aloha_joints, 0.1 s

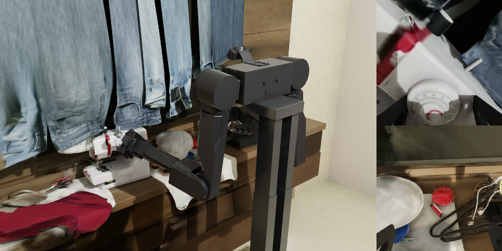R joints 2 6 -3 -113 -6 -1 44, 442 -244 223, 93 -3 -38, -3 -100 0, 99. L joints 5 -3 14 95 47 0 -24, 502 280 210, 99 -5 -12, 4 -72 70, 66. Camera -986 1161 906, 72 -61 -34, -64 -76 0
[0.080, -0.046, 0.238, 1.666, 0.813, 0.008, -0.418, 0.66, 0.029, 0.107, -0.046, -1.972, -0.107, -0.024, 0.763, 0.99]

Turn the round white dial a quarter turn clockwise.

[0.075, -0.045, 0.242, 1.664, 0.815, 0.010, -0.417, 0.62, 0.029, 0.107, -0.046, -1.972, -0.107, -0.024, 0.763, 0.99]
